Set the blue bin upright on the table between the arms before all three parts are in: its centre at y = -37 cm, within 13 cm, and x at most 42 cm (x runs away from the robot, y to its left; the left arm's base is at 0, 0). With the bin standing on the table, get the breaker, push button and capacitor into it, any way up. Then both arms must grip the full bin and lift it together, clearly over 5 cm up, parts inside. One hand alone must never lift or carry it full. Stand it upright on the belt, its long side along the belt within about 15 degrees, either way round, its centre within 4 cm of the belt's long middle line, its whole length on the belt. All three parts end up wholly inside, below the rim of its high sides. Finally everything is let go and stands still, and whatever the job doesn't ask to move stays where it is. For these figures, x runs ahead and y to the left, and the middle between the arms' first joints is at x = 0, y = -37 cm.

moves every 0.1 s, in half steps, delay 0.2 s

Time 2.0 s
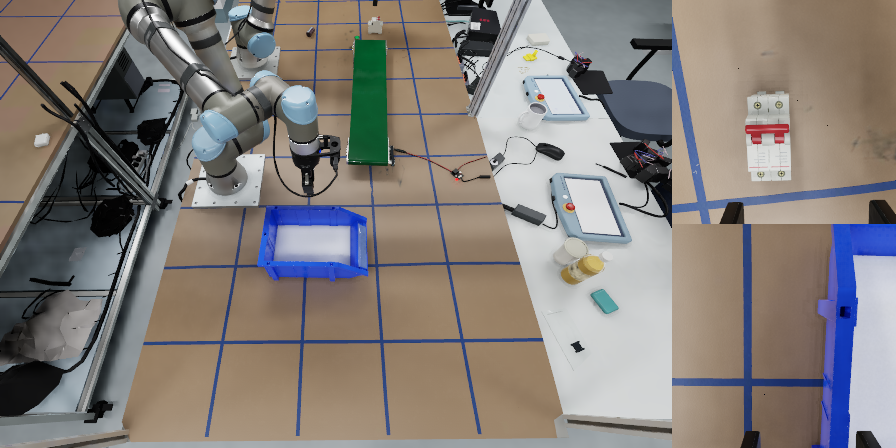C560 R473695391500600500501500400053 L543708682500600500489500401065

R491534482 L506534521
R496520491 L503520510
R499512496 L500512507
R499506498 L500506503
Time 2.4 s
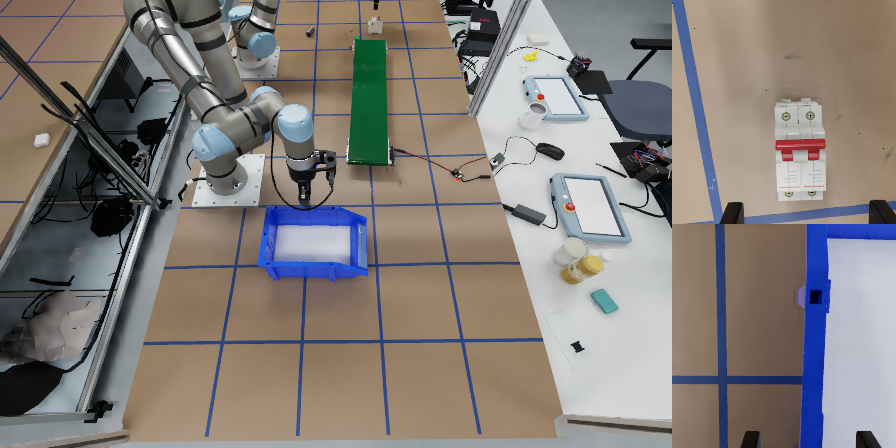C560 R470701386500600500501500400053 L545714687500600500488500401065

L500504503
hold
hold
hold
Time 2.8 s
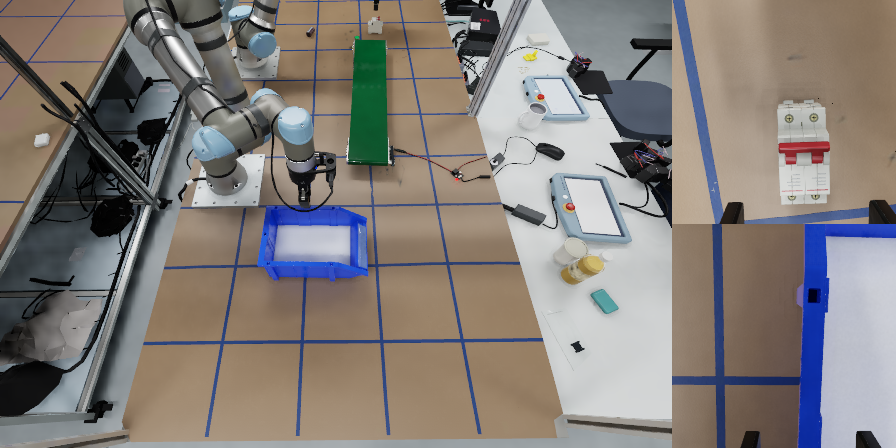C560 R470702386500600500501500400053 L545715688500600500488500401065

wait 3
R502508499 L502512499
R503516498 L503524498
R505540496500502500500 L506554495
R508560494501504502500 L508582494
R508572494501506502500 L511600492
R509578496500506500500 L511608492
R508572497 L510600493500498500500
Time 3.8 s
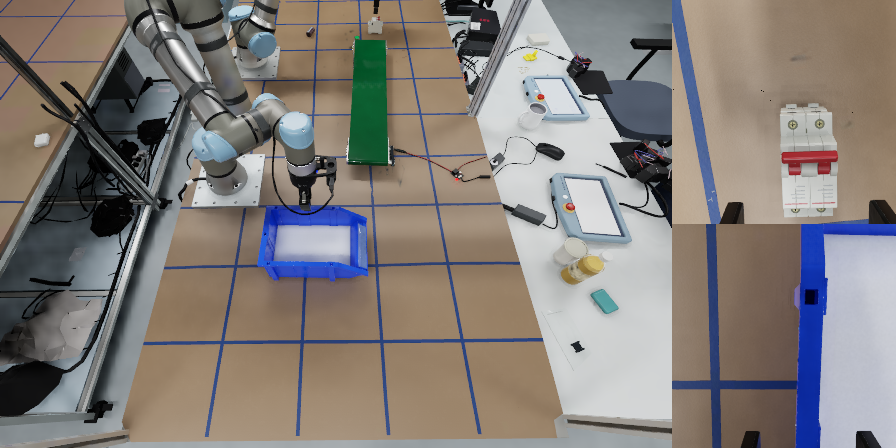C560 R470707385500600500500500400053 L545721688500600500488500401065

R506564498 L507588492
R503550500 L505568494
R503538500 L504550495
R501524502 L502532496
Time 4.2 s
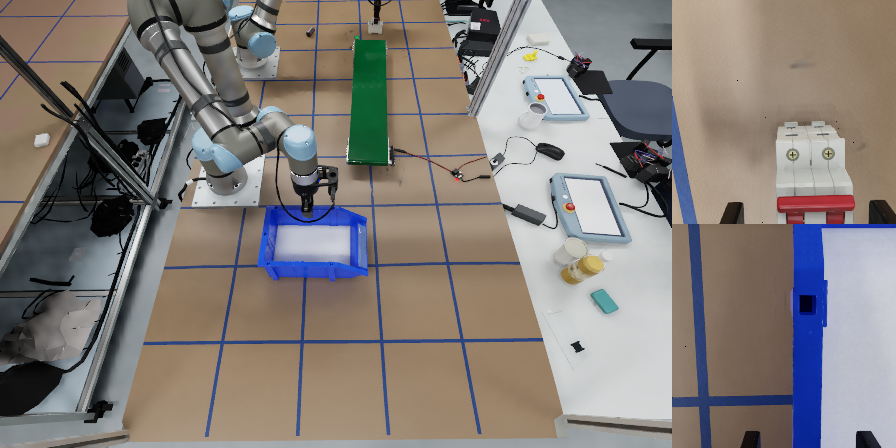C560 R471715385500600500498500400053 L546733687500600500489500401065

R501514502 L502520496
R501506502 L502510496
L502506496
L500502497
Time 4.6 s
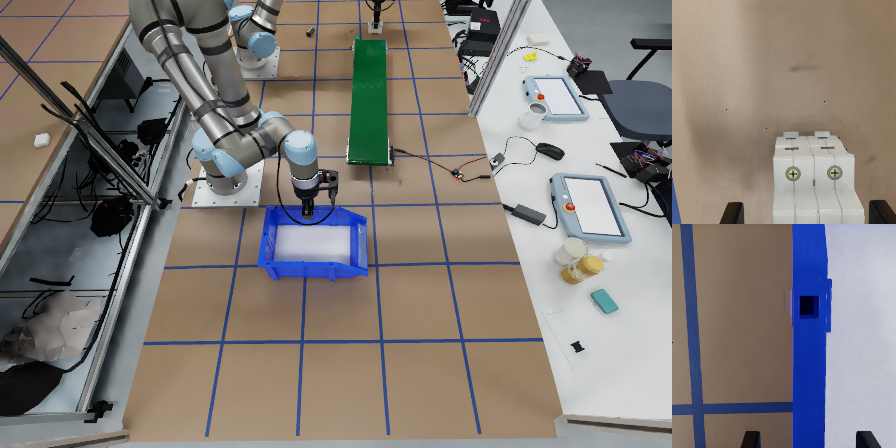C560 R471719384500600499498499400053 L547738687500600500489500401065

hold
hold
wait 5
R500500500500500500460 L500498500500500500460
R500498500500500500460 L500498500500500500460
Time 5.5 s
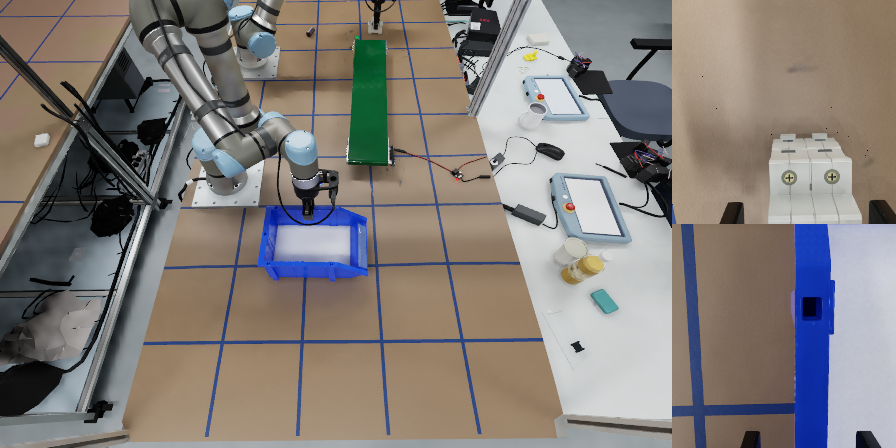C560 R472719385500600500498500400053 L547738687500600500489500401065

R500498500500500500460 L500498500500500500460
hold
R500498500500500500460 L500498500500500500460
R500498500500500500474 L500498500500500500463
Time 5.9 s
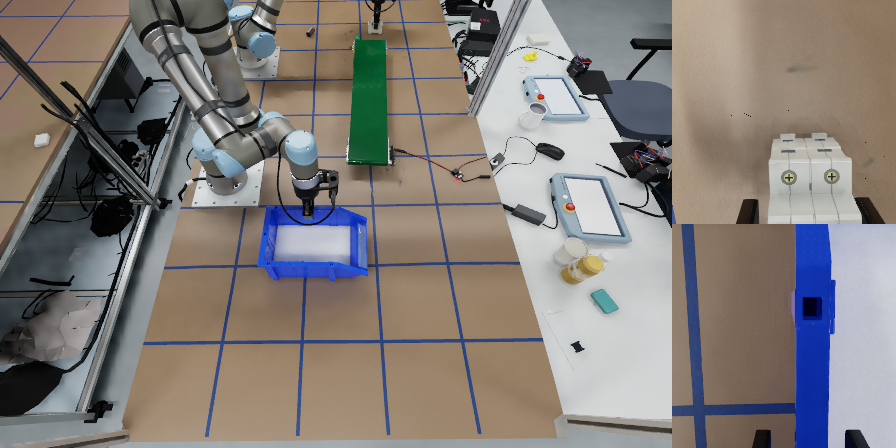C560 R472719385500600500498500400042 L547738687500600500489500401051

R500498497500500500485 L500498500500500500463
R500500497500500500485 L500498500500500500463
R500490497500500500485 L501494502
R500480500 L501490502
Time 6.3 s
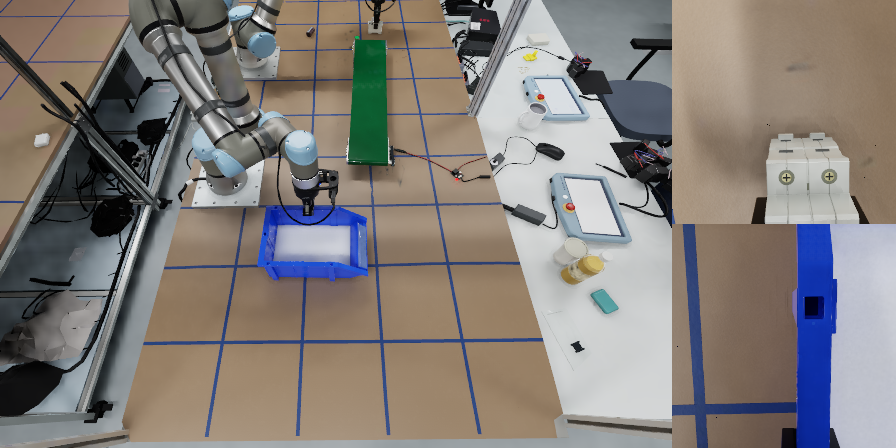C560 R471719385500600500498500400015 L546738687499600500489500401037

R501452504 L500478500
R502426509 L500468500
R506396535500496500490 L496450495
R511372562500492500490 L494438492
R519374606500482500490 L484422479
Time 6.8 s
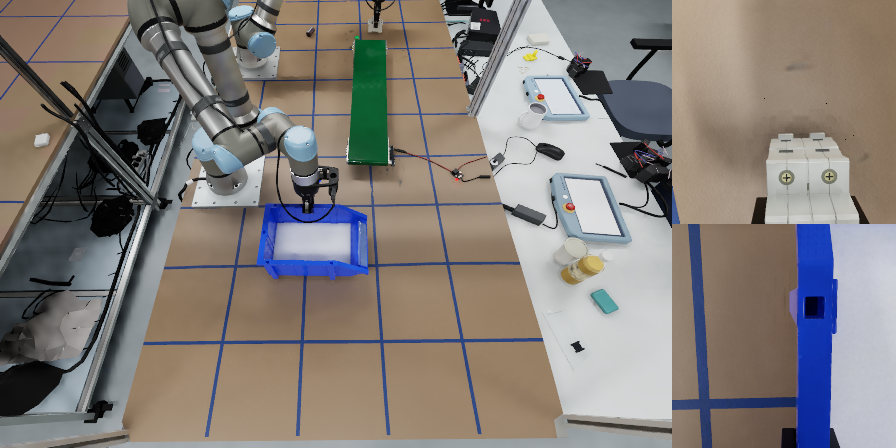C560 R472714385500600500498500400015 L546736687499600500489500401037

R525380641500474500490 L476412468
R531406672500464500490 L460408450
R533428692500456500490 L444408432
R533450705500448500490 L431416417
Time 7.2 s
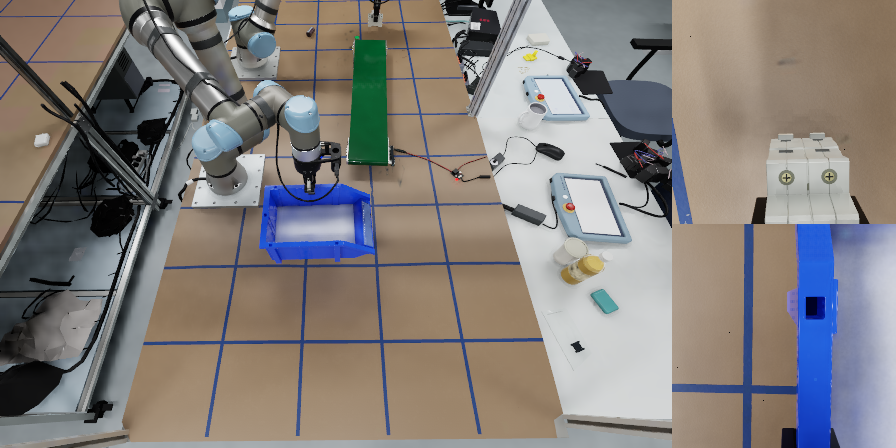C560 R474701393500600500502500400015 L545729685500600500489500401037

R529466713500444500490 L421424404
R520474717500440500490 L412436396
R509480720500436500490 L409444391500498500490
R494482719500432500490 L405454386
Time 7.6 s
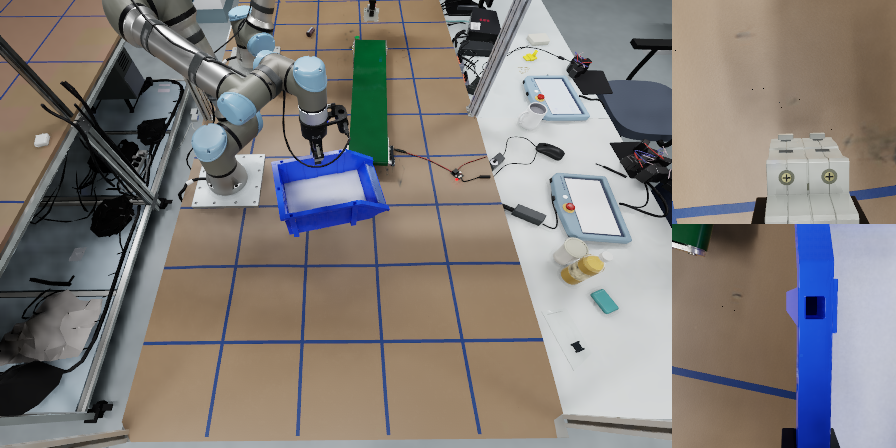C560 R478692420500600500524500403015 L537716675500600500489500401037

R482484720500430500490 L404460385
R468484718500428500490 L403468383
R458486718500428500490 L402474381
R447486714500428500490 L402478381500498500490
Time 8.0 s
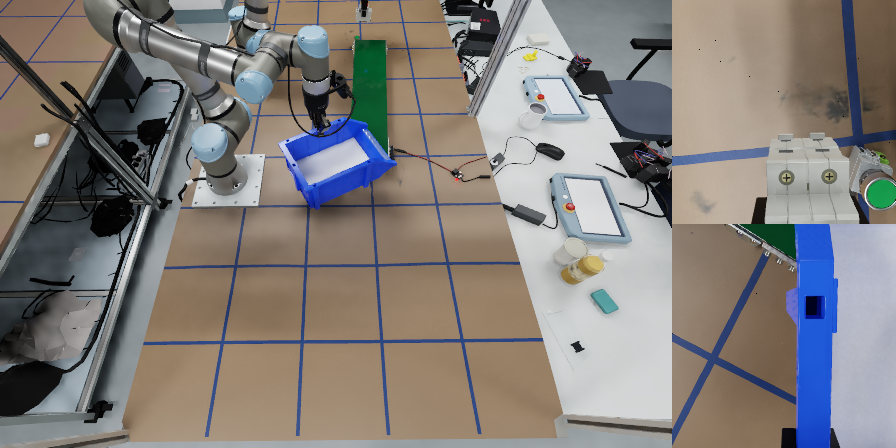C560 R479690446500600500550500413015 L526710662500600500490500401037

R439486713500428500490 L400480380
R429486710500428500490 L399482381
R423486707500428500490 L399484381
R416486705500430500490 L399484381500498500490
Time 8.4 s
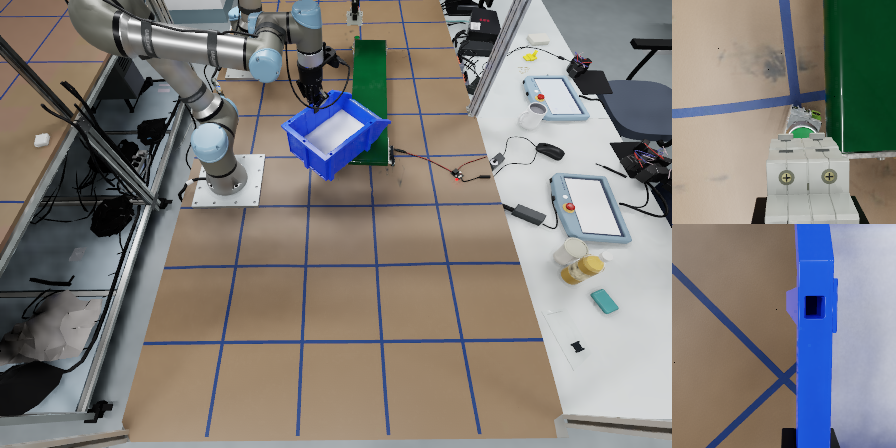C560 R473688473500600500574500432015 L515707648500600500490500400037

R412486703498432501490 L399486381
R409488703498436501490 L402486381
R409490703500440500490 L402486381
R408512698500444500490 L404486385500498500490
